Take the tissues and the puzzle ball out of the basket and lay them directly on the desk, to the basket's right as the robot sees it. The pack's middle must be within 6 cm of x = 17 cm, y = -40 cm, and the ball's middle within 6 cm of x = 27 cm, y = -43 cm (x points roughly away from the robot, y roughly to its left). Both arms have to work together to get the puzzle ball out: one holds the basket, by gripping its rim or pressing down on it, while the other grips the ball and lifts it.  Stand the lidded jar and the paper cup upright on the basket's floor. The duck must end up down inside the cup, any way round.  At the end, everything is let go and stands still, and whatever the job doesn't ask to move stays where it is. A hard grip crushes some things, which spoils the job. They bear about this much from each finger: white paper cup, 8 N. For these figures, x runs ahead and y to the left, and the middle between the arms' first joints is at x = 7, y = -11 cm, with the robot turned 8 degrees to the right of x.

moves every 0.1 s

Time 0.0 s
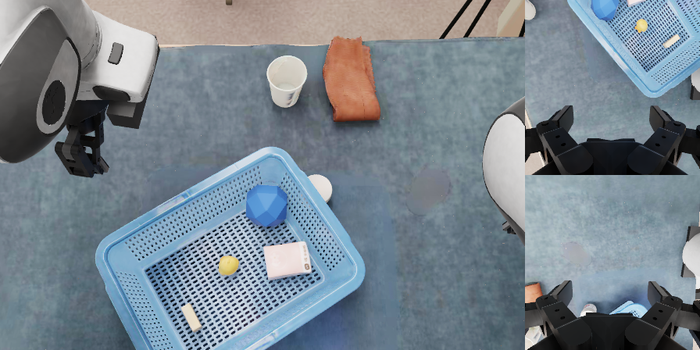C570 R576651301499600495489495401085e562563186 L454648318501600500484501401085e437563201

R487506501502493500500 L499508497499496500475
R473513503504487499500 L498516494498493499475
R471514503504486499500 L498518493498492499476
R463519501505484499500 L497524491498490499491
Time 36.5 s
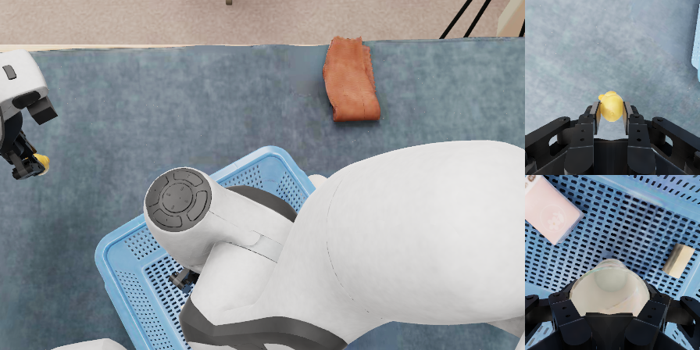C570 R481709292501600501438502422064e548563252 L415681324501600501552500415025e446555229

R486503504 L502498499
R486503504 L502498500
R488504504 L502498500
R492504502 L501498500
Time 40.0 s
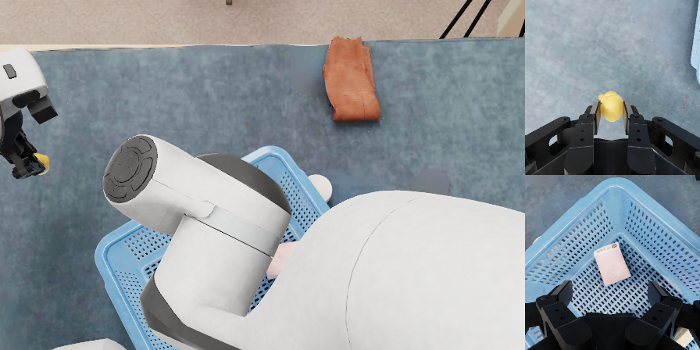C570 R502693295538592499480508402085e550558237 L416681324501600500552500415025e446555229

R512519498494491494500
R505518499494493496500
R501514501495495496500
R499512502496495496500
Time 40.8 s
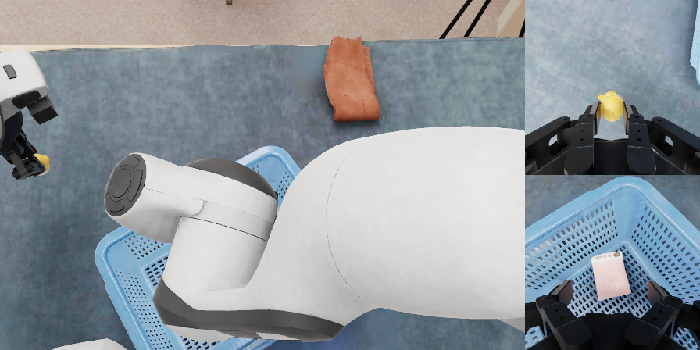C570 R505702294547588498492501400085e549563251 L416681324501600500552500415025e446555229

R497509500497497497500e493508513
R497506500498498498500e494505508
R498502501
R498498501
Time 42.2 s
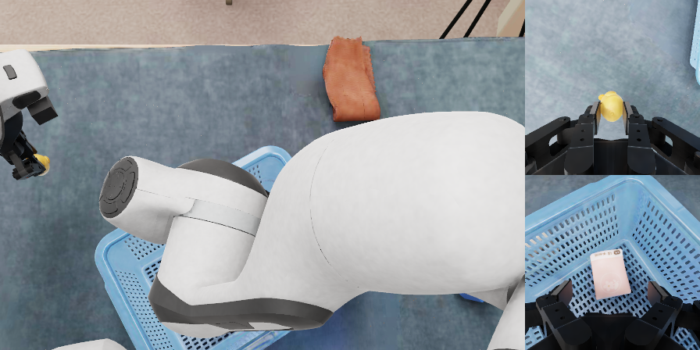C570 R505705294550587497495499400085e547565255 L416681324501600500552500415025e446555229

R500498500
hold
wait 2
R506509500500500500492
R511517500500501500492
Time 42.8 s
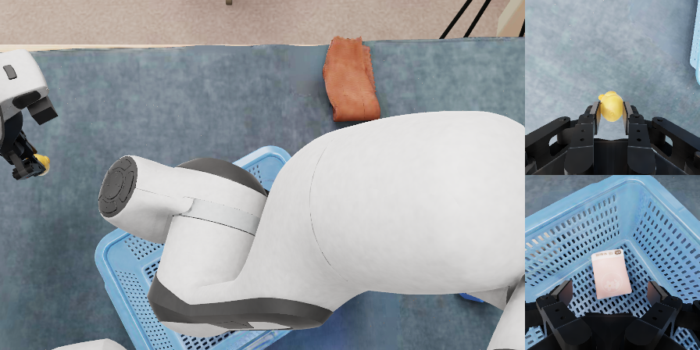C570 R504704294550587497495499400085e547565255 L416681324501600500552500415025e446555229

R514524500500502500493
R511523498
R508524496500503502500
R506521496501502502500
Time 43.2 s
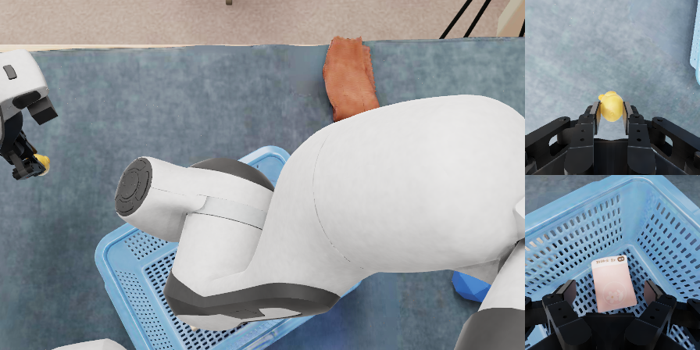C570 R509710295552586496495498400077e547567259 L416681324501600500552500415025e446555229

R505519496
R505517496
R504516496501502502500
R504515496501502502500
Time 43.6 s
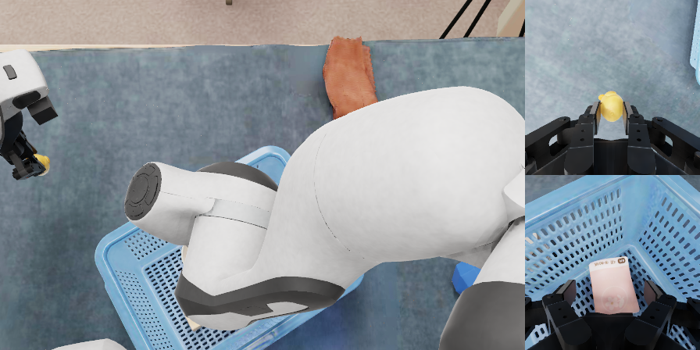C570 R511713295552585495494498400077e547568262 L416681324501600500552500415025e446555229

R504515497501502502500
R504515497502501502500
R502512496502501503500
R500510496501502503500
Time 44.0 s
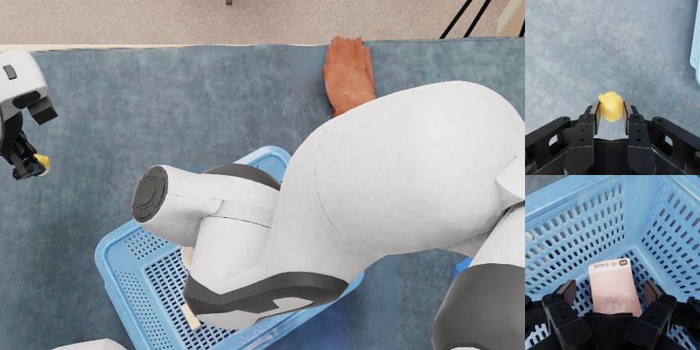C570 R512716295552585496495498400077e547569263 L416681324501600500552500415025e446555229

R499507496501502502500
R499505497502502502500
R499505497502502502500
R499505497502502502500
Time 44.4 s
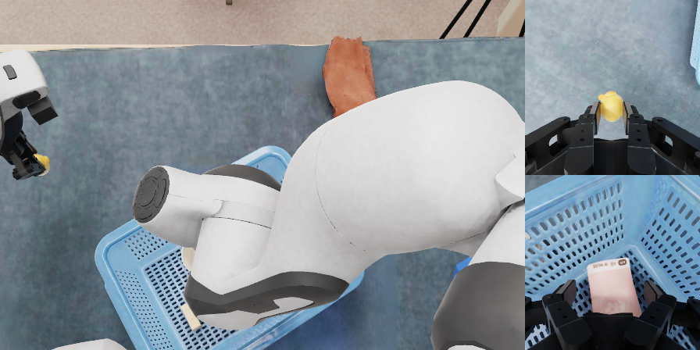C570 R512716295552586495494498400077e547569263 L416681324501600500552500415025e446555229

R499505497
R499505497
R499505497
R499505497
R500505497
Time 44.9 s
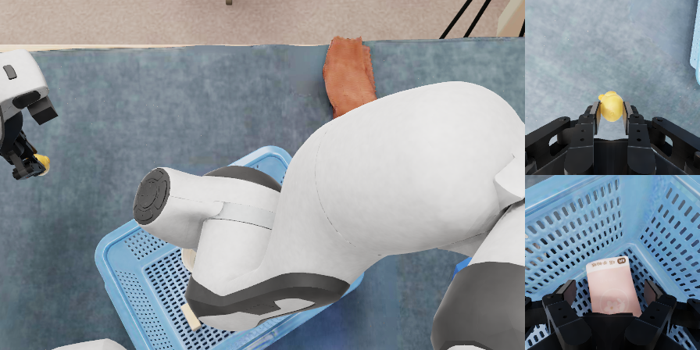C570 R512716295551586496493499400077e547569263 L416681324501600500552500415025e446555229

R501503498
R501502499
hold
hold
hold
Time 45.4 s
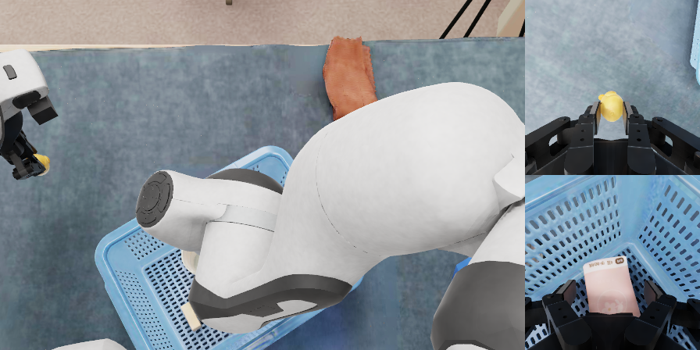C570 R512717294550586496493499400077e547569263 L416681324501600500552500415025e446555229

R499500500500500501460
R499500500500500501460
R500500500500500500460
R501499500500500500460
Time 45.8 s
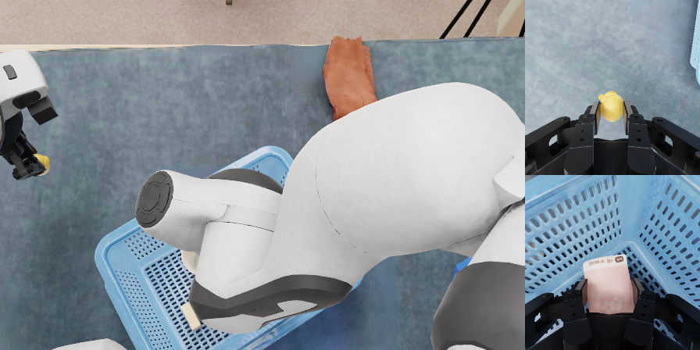C570 R512717294550587496493500400048e547569263 L416681324501600500552500415025e446555229

R501500500500500500460
R501500499499500500460
R496485500499500500460
R491470502499501500460
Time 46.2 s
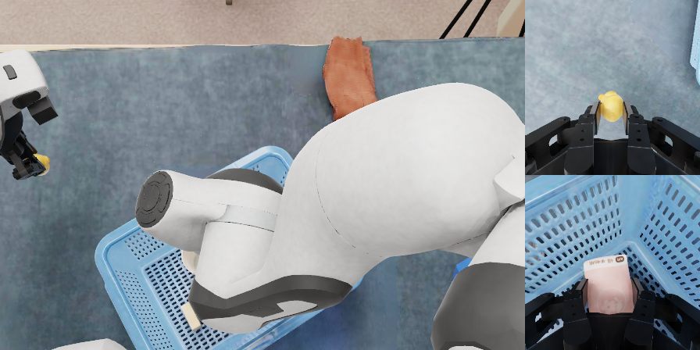C570 R511717294550587496493500400047e547569262 L416681324501600500552500415025e446555229

R488450501501508502490
R487432501501516504490
R498423497502521505490
R511421493503523505490
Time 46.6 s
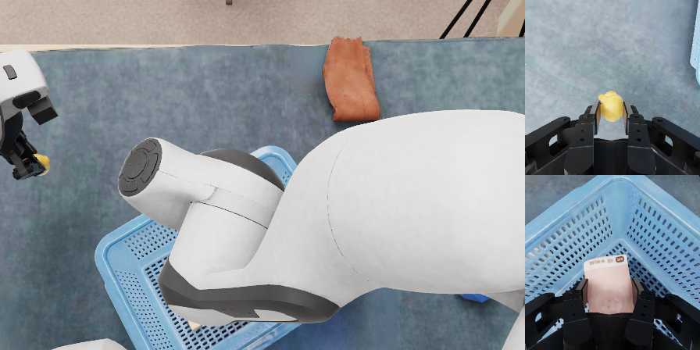C570 R506702295544589490477501403046e549563251 L416681324501600500552500415025e446555229

R527435486502522504490
R540450479502521504490
R541466476501518503490
R545478474500518503490
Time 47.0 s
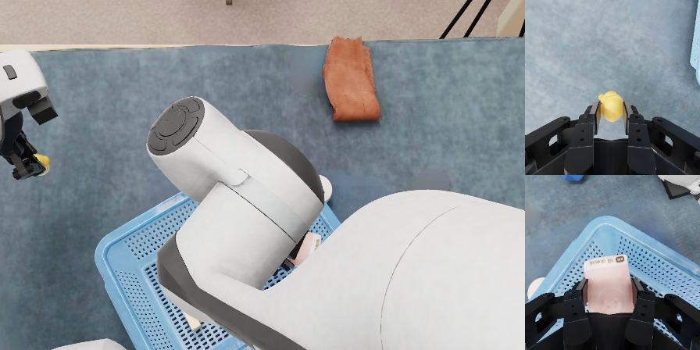C570 R515688292538591484456503410046e552557230 L416681324501600500552500415025e446555229

R547485474499518503490
R543489475498517503490
R544492475498517503490
R543493474498518504490
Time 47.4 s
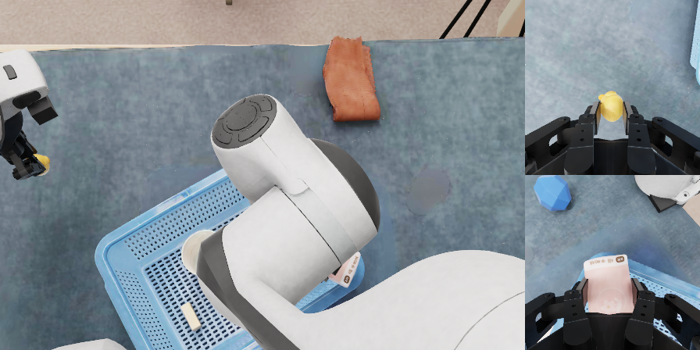C570 R528687287534591478440503420046e554556218 L416681324501600500552500415025e446555229

R541493475498517504490
R542493474498518504490
R542493474498518504490
R540493474498517504490
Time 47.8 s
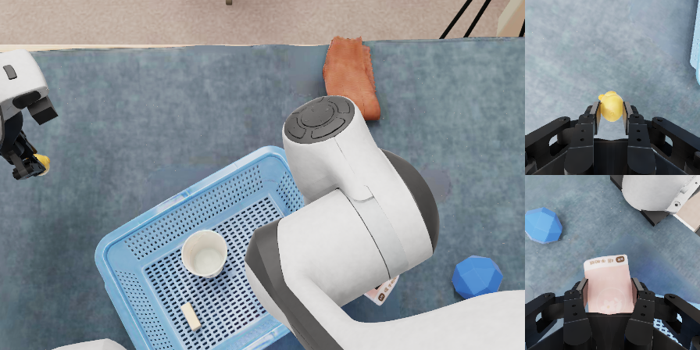C570 R541686281529591471427501432046e555557209 L416681324501600500552500415025e446555229

R540495474498518504490
R539496473498518504490
R538497474498518504490
R537501473498518503490
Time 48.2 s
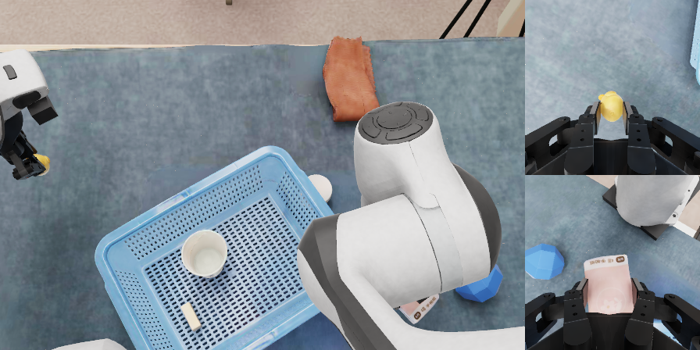C570 R554687275523591465416501446046e556558202 L416681324501600500552500415025e446555229

R536505473497519503490
R535508474497518503490
R532516476497519502490
R530522479497519501490
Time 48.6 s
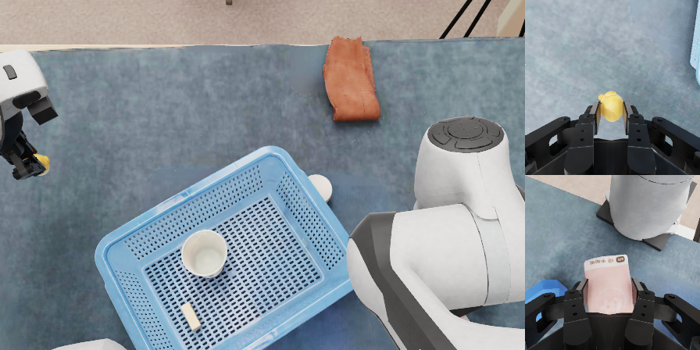C570 R564690269516590459408499461046e555558200 L416681324501600500552500415025e446555229

R528526482497518500490
R523534485496518500490
R517541487495518499490
R512543490494517500490
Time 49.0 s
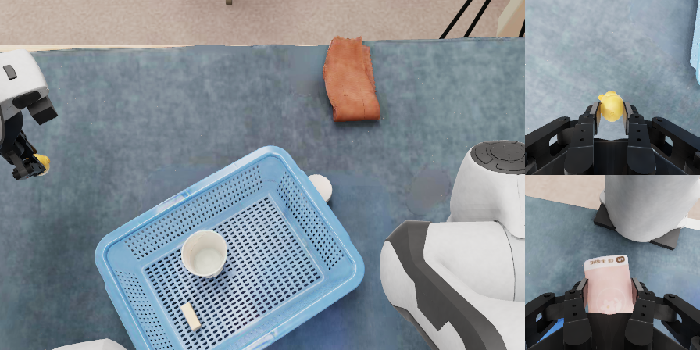C570 R572698264510589456402500478046e554557207 L416681324501600500552500415025e446555229

R506541492494513501490
R502536495494508502490
R499530498496505502490
R498524501497503501490
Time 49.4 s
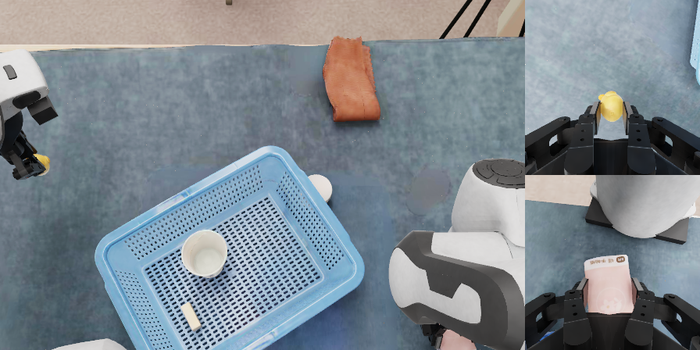C570 R574710261506587452401500488046e560555226 L416681324501600500552500415025e446555229

R499518503498502501490
R500514503
R501512504
R501511504
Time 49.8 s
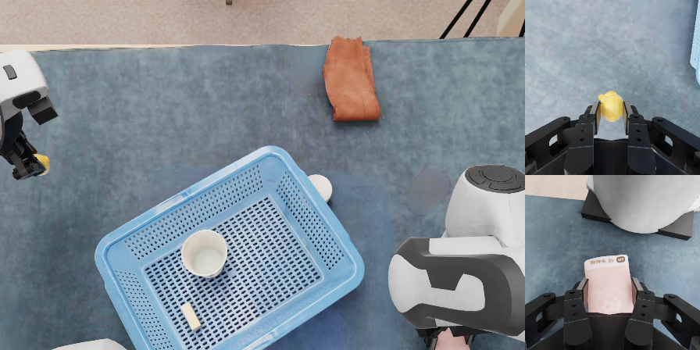C570 R574714261506587451401500489046e564556234 L416681324501600500552500415025e446555229

R501511503
R501511503499502501490
R500509503
R500506504
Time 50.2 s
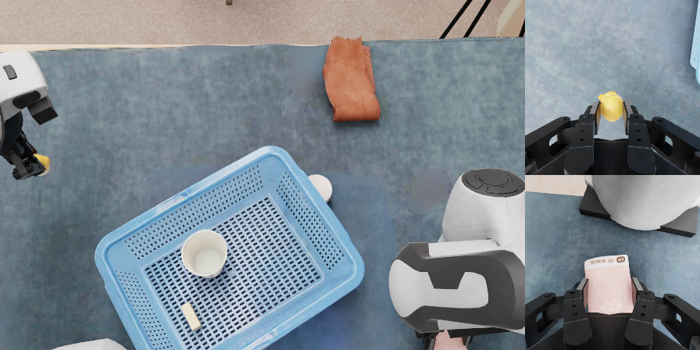C570 R574717260506587451401500489045e565557238 L416681324501600500552500415025e446555229

R501504504
R502502504
R502502504
R502501504
R502501504
R502501504
R502501504
R502501504
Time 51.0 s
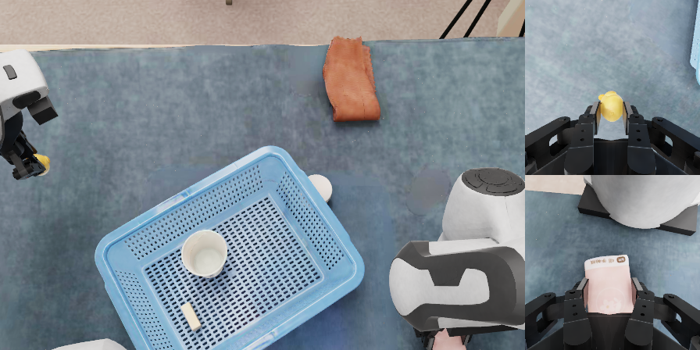C570 R574717261505587451401500490045e566557239 L416681324501600500552500415025e446555229

R502502503
R501502502
R499501500
hold
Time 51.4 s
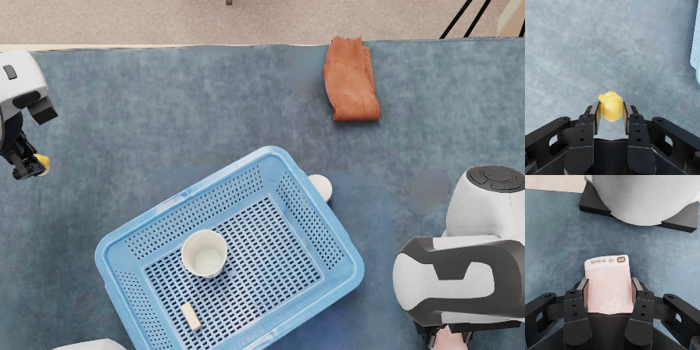C570 R574717262504587451400500491045e567557240 L416681324501600500552500415025e446555229

hold
hold
hold
R499499500499500500527 L501500500
R499498500500499500527
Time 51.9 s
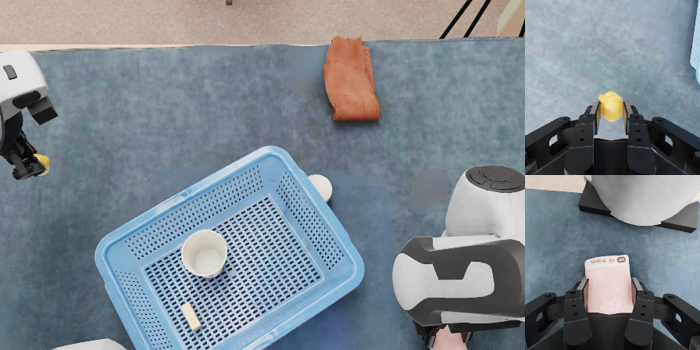C570 R574717262504587450400500491048e567557240 L416681324501600500552500415025e446555229

R499483501500499501527 L507498497
R498468501500499501521 L512496495
R498468501500499501509 L511496494
R496462505502493506500 L515495491
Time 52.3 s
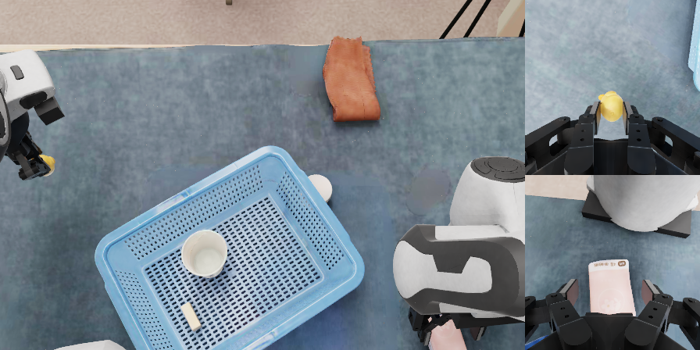C570 R575713262503586449401498490072e564556235 L418681324501600500552500415025e446555228

R492459507504486511500 L518494489
R487458511505482515500 L523494485
R484458516506480517500 L527493483500499500490
R479462520506480518500 L531493481499499500490
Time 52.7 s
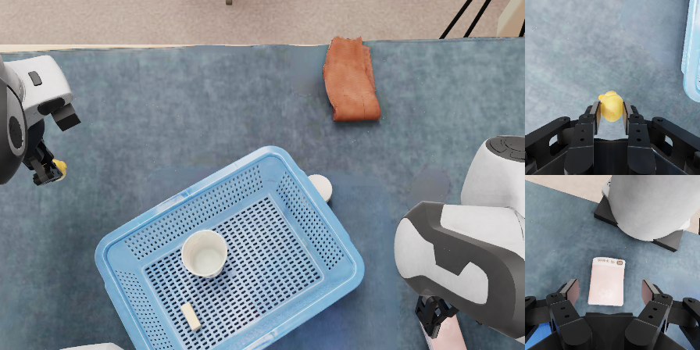C570 R574704265502587451404488475072e559555223 L422681322500600500552500415025e447555225

R475467523506480519500 L534493479498499500490
R472474526506479519500 L535493479498499500490
R470479527506479520500 L535494479498499500490
R468484528505479520500 L534494479
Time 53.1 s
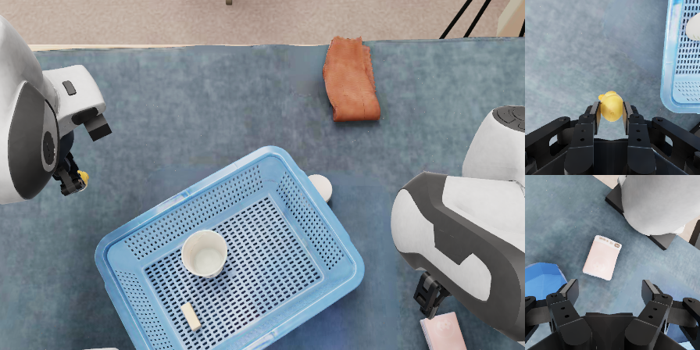C570 R569697274499590456415476453072e558555217 L431681317497600497552499415025e450556219

R467486529505479520500 L534495479498499500490
R466490530505479520500 L533495479
R465494531504479520500 L534495479497499500490
R464497531504479520500 L533495479
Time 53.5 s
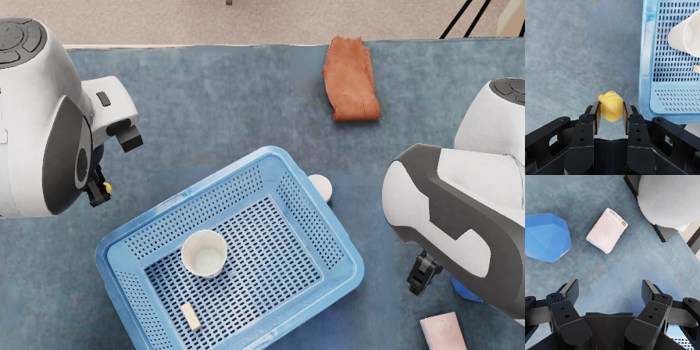C570 R563693283494592461433467433072e560555218 L440681313495600495552498415025e451558214

R464500533504478520500 L533495479497499500490
R465501534505478520500 L533495479
R465502535506478520500 L533495479498499500490
R466501535507479519500 L533495479498499500490
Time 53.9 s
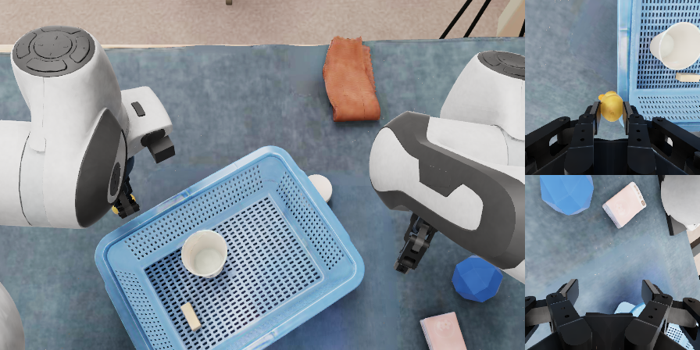C570 R555693294488592463460461417072e562555227 L451680308493599492552497415025e451560209

R466501536508479519500 L533496479497499500490
R466500536508478518500 L533496479497499500490
R465500535509478518500 L533496480497499500490
R465500535509478518500 L533496480497499499490
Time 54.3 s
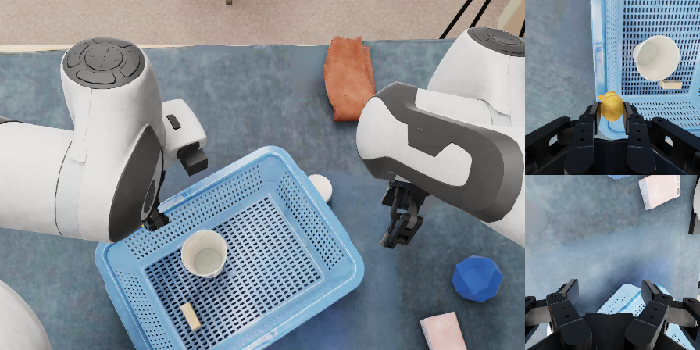C570 R549693302483593466482463409072e563556233 L459681304491599490552496415025e450560207

R465501535509478518500 L533495481497499499490
R465502535510478517500 L534494481497499499490
R465504535510478517500 L534494481497499500490
R464507534511478516500 L535498482496499500490
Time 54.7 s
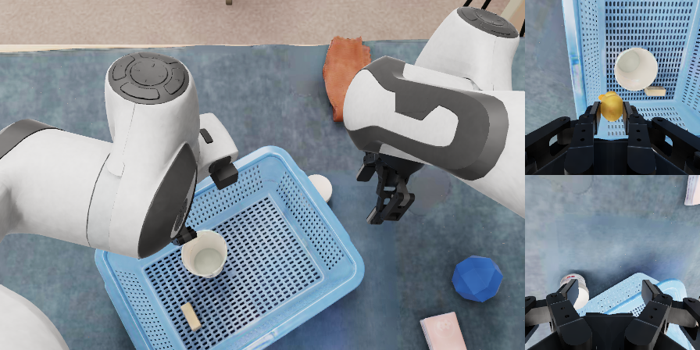C570 R541694313476593470513473405072e563558242 L468681298489599488553495415025e449561205

R464509534511478516500 L534502483496499500490
R464513531511478516500 L531510485496499499490
R464515527511479515500 L527517487495499499490
R471512519508486512500 L521516491495499498490
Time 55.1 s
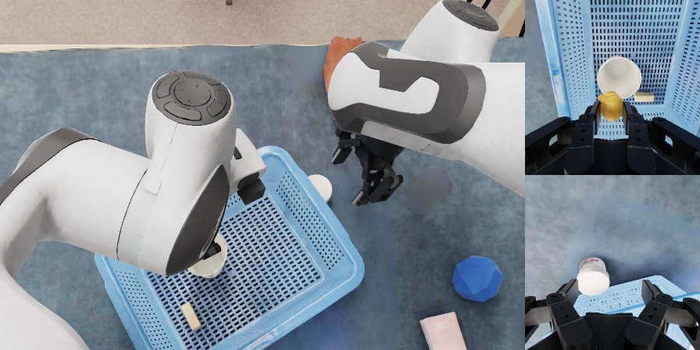C570 R535699322471592474536485408072e563561250 L475684294487598488552496415025e450561205

R475511513507489510500 L517520494495499497490
R479510508506490509500 L514522496495499497490
R481508507506491508500 L513523497496499497490
R483504505505494506500 L511518497496498497490e510494523
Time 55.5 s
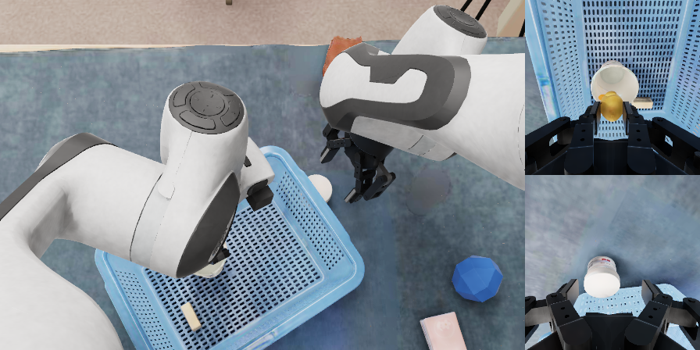C570 R532703324469592475546491412072e563563255 L477689294487598486552495415025e451559211

R484502504504495506500 L509517497497498497490e510495520
R485501503504496506500 L506514498497498498490
R486500503504497506500 L504513499498498498490
R487501502504497505500 L504513499498498497490
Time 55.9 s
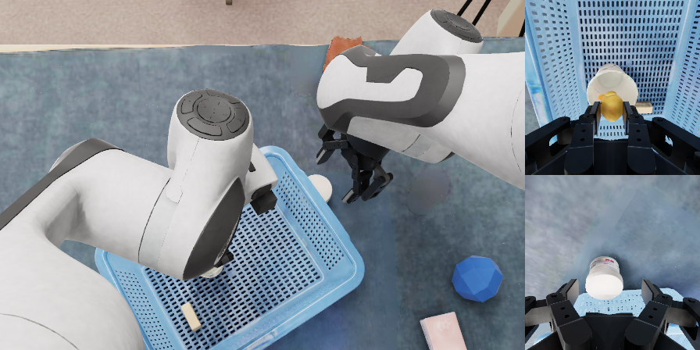C570 R531705324468591475550494414072e563564257 L478692293487598486552494415025e452558215

R487501502504497505500 L504514499498498497490
R487501501504497505500 L504514499497498497490
R488500501503498505500 L504512498497498498490
R489499501503499504500 L504509498497498498490
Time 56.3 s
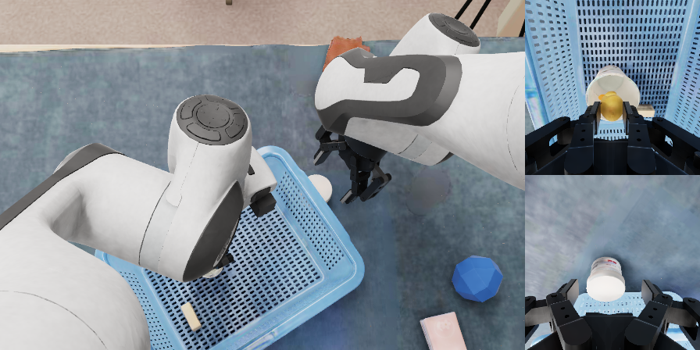C570 R530706324467591476553496415072e563564258 L478695293487598486552494415025e453557218

R490498501502500504500 L504507499498498498490
R490496501502500504500 L504505500498498498490
R490496501502500504500 L504504500498498498490
R490496501502500504500 L503503499498499498490
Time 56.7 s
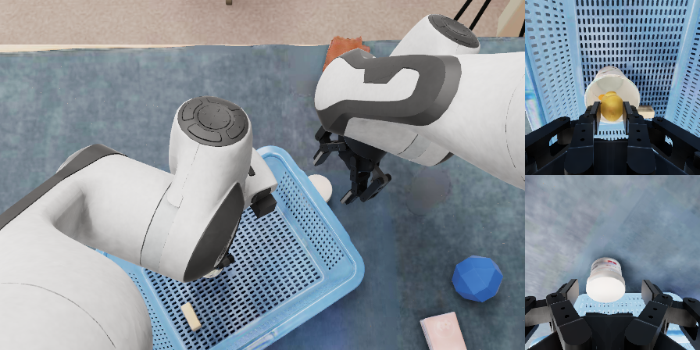C570 R530707324467591476553497415072e563564258 L478695293487598485552494415025e453557219

R490496501502500503500 L503503499498499498490
R490496501502500503500 L503503499498499498490
R490496501502500503500 L503503499498499498490
R490496501502500503500 L503503499498499498490
R490496501502500503500 L503503500498499498490
R492496500502500503500 L503502500
R494496500 L503501501
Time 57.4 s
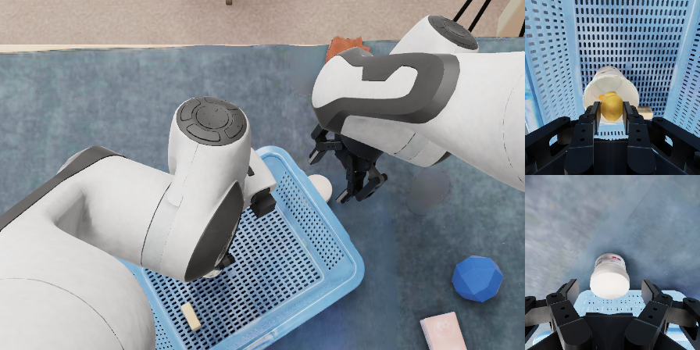C570 R528706325465591477553499415072e563564258 L478696293488598484554493416025e454557220

R498497499 L503500501
R499497499 L503500502
R499497499 L503499502
R499497499 L503499502
R499497499 L503499501
R499497499 L503499501
R500498499 L503499501
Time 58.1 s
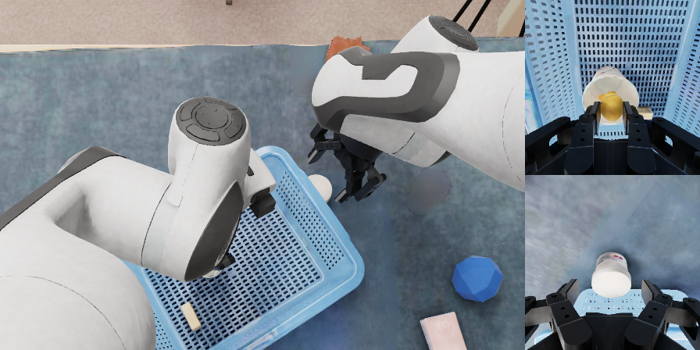C570 R528706325464591477553500415072e563564258 L478696293488598484554493416025e454557220

R500498499 L503499502
R500498498 L503499502
R500498498 L503499502
R500498498 L503499502
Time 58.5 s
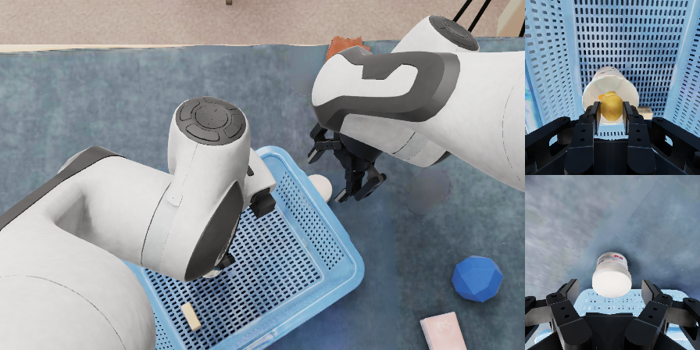C570 R527706325464591477553500415072e563564258 L478696293488598484554493416025e454557220

R500498498 L503499502
R500498498 L503499501
R500498498 L502499501
R500498498
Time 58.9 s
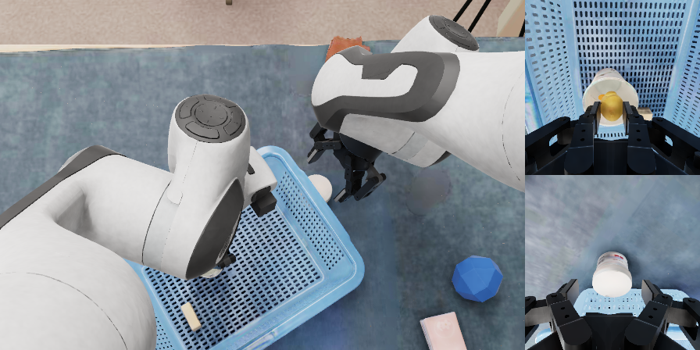C570 R527706325464591477553500415072e563564258 L479696293489598484553492416025e454557220

R501498498
R501499498
R501499498
hold
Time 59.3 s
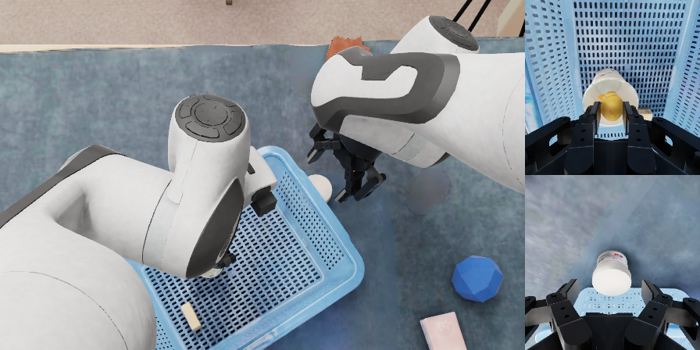C570 R527705325464591478553500415072e563564258 L479696293489598484553492416025e454557221

hold
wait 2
R499509498499501500507 L500503500
R496516497500501500507 L500505500
R496517497500500500507 L501505501
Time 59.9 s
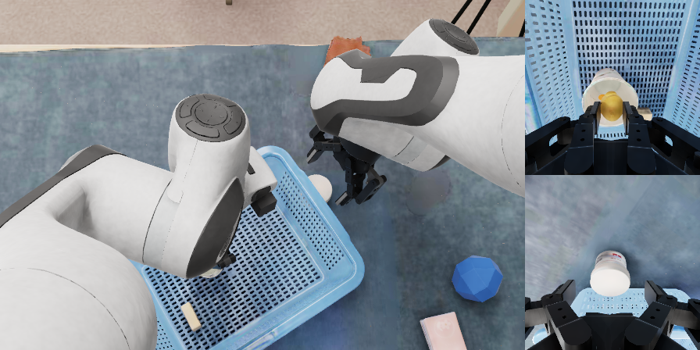C570 R527706324464591478553500415078e563564258 L479697293489598483553491416025e454557221

R494521497 L501506501
R493521498 L501506502
R493521500 L500506501
R494520501 L499505501
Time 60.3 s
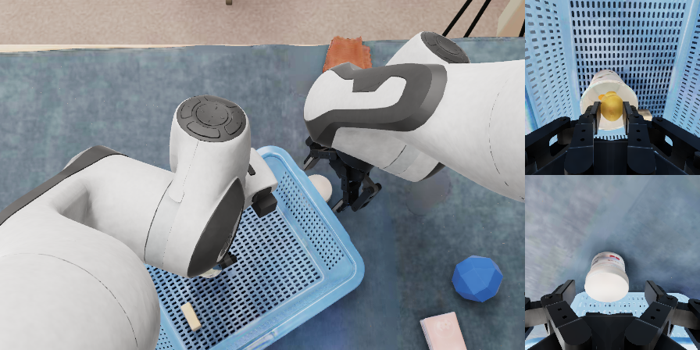C570 R526710322465591478553500415079e562565259 L479698293490598482553490416025e454556223

R494518501 L499505501
R494517502 L499506502
R494516502 L498506501
R493516502 L498506501
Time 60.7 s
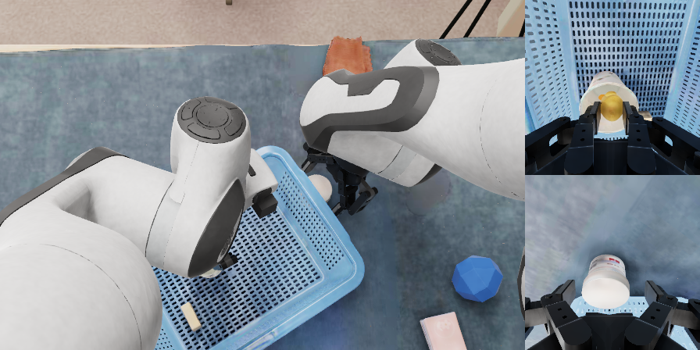C570 R525713322465591478553500415079e562566262 L480699293490598482553490416025e455556225

R494514502 L497505501
R495511502 L497504501
R496509503 L497503501
R497508504 L497502501
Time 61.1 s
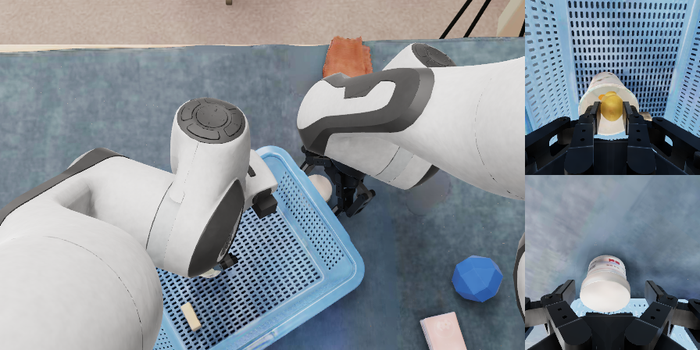C570 R525714321465591478553500415079e562567263 L480700293490598482553490416025e455556226

R497507504 L497502501
R497507504 L497502501
R497507504 L496502500
R497507504 L496502500
R497507504 L496502500
R497507504 L496502500
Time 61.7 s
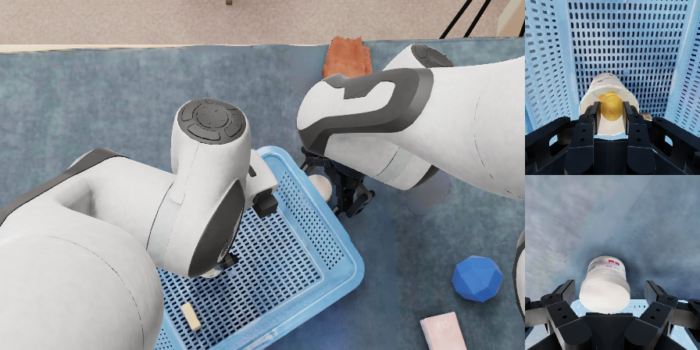C570 R525715321465591478553500415079e562567263 L480700293490598482553490416025e455556226

R497506504 L496502500
R497503504 L496502500
R498501504 L496501500
R499499503 L497501500
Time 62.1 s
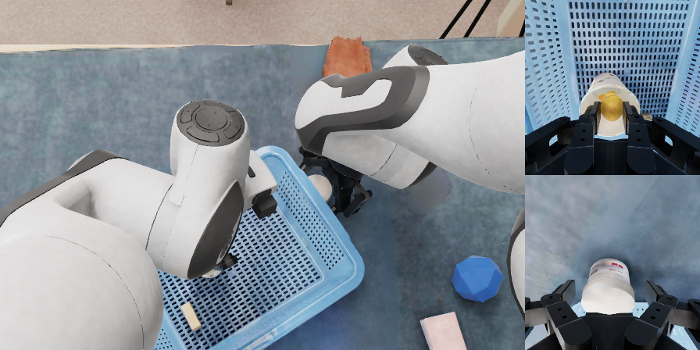C570 R524717322464591478553500415079e562568265 L480700293490598483553490416025e455556226

R500498502 L497500500
R500498501 L497500500
R500498501 L497500500
R501498501 L497500500
R501498501 L497500500
R501498501 L497500500
R501498501 L498500500
